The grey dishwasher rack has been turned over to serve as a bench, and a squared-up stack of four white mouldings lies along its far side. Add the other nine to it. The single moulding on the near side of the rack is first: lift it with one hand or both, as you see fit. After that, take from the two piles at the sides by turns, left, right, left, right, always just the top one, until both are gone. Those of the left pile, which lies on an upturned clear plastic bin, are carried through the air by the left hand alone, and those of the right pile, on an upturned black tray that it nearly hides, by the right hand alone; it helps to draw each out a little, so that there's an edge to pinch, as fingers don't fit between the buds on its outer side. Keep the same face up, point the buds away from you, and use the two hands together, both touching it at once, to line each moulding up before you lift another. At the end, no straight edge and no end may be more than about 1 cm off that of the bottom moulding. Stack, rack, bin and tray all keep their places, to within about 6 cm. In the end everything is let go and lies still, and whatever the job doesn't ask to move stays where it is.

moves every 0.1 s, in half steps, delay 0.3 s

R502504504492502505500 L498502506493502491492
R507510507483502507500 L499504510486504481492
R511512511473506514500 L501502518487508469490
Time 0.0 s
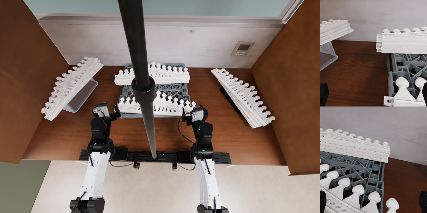C561 R545673344493505600599487508094 L425677347490507599600501510095

R513496513471506518500 L506478522499512458493
R513482515474508520500 L506470524504514452490
R513482517472508522500 L510474523504516450493
R511484517472508522500 L512478521502516448490
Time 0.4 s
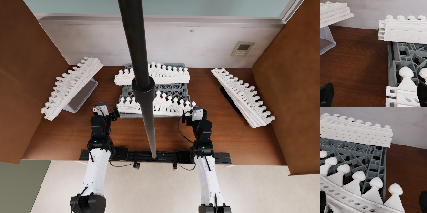C561 R546680346494520598599491508094 L423683349490518598599493511083

R514482519472508522500 L512478519500516448493
R512482519472508522500 L505476518500516446491
R512482521472506522500 L503474518500516448494
R510482523474506522500 L503476516500516448491
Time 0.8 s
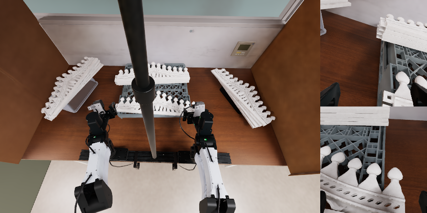C561 R549684347496541591600502503094 L421685352497523597595470510070

R510482525474506522500 L503476514500514448494
R508482525474506522500 L501476512502514448491
R510482527474508522500 L497476510504512450493
R508482527478506520500 L495478506504512450494
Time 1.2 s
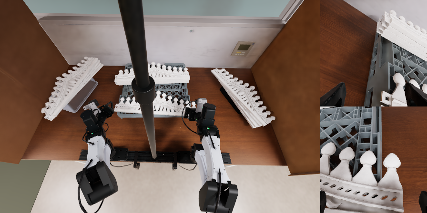C561 R551688349495561579599513496094 L419688353506528596583446511059

R508478527485506517500 L492480505502512448500
R506474524495504510500 L492480503502512448500
R503472518502502506500 L490480501504512450500
R503470516506500503500 L488482497506512451500
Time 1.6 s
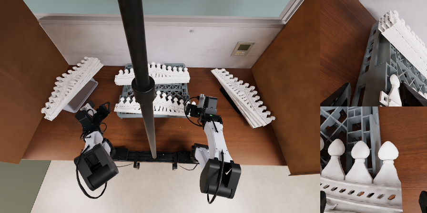C561 R553692351490577563597523487094 L416691353515528595563424513049

R503470516508500501500 L487484493506512451500
R503472516508500501500 L487486489506514449500
R503472516508500501500 L487486489506514451500
R503478512506500502500 L494482495507512465500
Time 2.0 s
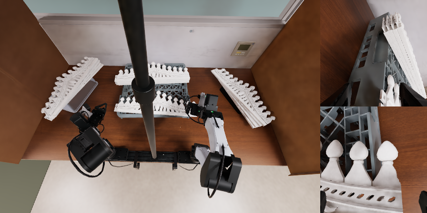C561 R553692351489578561596525486094 L413693352521525594543411514049

R501486508 L495480492508512471500
R500494504 L491482491508510475500
L487486491508510477500
L489486493508510479500
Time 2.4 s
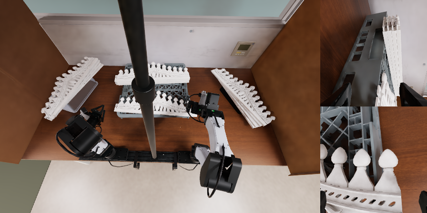C561 R554689353489577563596525487094 L412695349528520594521403514049

L490484495508510481500
L487484493509508483500
L485486493509508483500
L490486497509506489500
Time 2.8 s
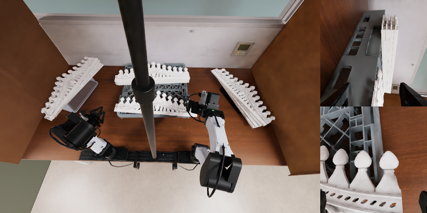C561 R554688353488576564596526487094 L411697347532515593506401514049

L494484500510506495500
L496484500506506498500
L500490498503506494500
L494486500506504503500
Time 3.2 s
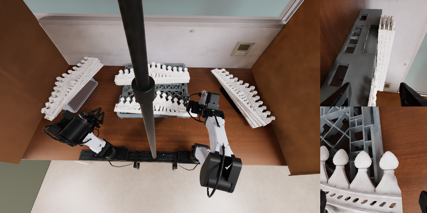C561 R554688353488576564596526487094 L409696346534511593501401511049

L490480503511504509500
L494486502506504505500
L496490502504502504500
L498496500
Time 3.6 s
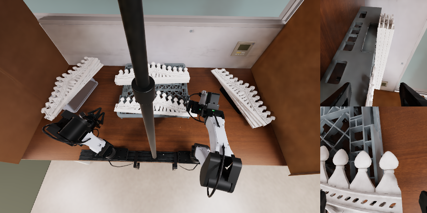C561 R554688353488576564596526487094 L409696346535510593497401512049

hold
hold
hold
R496508498
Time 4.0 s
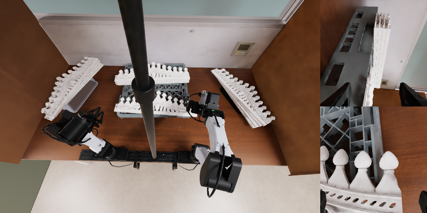C561 R554688353488576564596526487094 L409695346536509593499401510049

R492516499
R490518499
R490526495
R485536491
R485540487492500499500
R485544485492500499500
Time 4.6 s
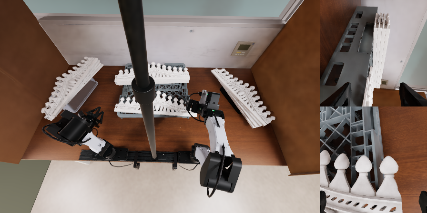C561 R554687355489574566596526487094 L409695346536509593499400510049

R487544487492502499500
R491540485492502499500
R495536484492502499500
R497530486494500498500
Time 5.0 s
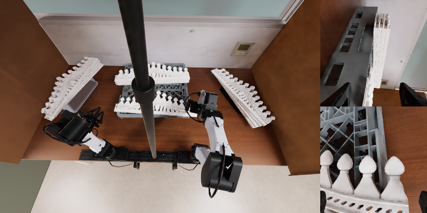C561 R552688355488574566595527488094 L409695346536509593499400510049

R495530486494500498500
R495528486494500498500
R495530486494500498500
R497522490
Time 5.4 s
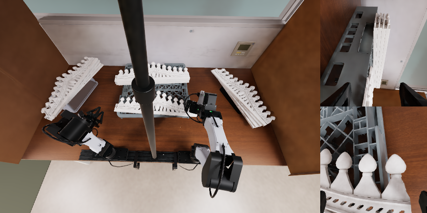C561 R551689355488574566595527487094 L409695346536509593499400510049

R498512494
R500504498
hold
hold
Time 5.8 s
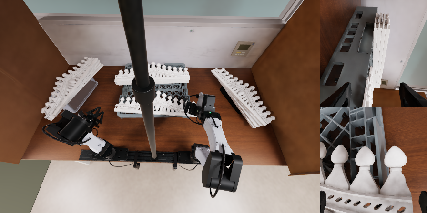C561 R551693354488576564595527486094 L409695346536509593499400510049

hold
R488500501
R478500502
R468498503
R466498503
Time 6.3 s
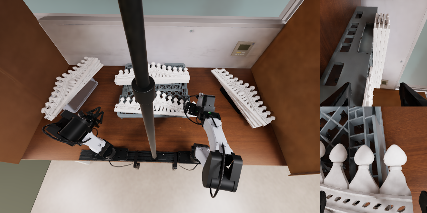C561 R551693353488576564596526486094 L409695346536509593499400510049

R456498502
R454498502
R456498502
R456498502
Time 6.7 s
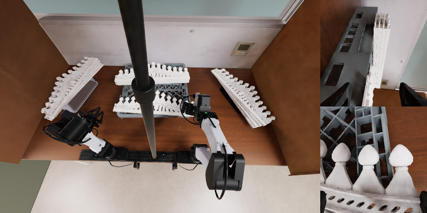C561 R547694354491577564596523486094 L409695346536509593499400510049

R456498504
R456498504
R468498505
R476496504
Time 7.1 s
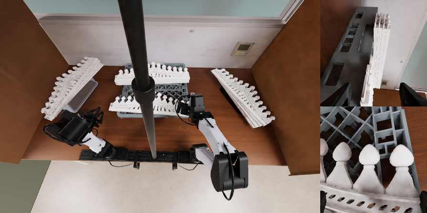C561 R540694354491576564596523487094 L409695346536509593499400510049

R488494503498500506500
R494490500498496506500
R502466500498496506500
R512440499498496506500
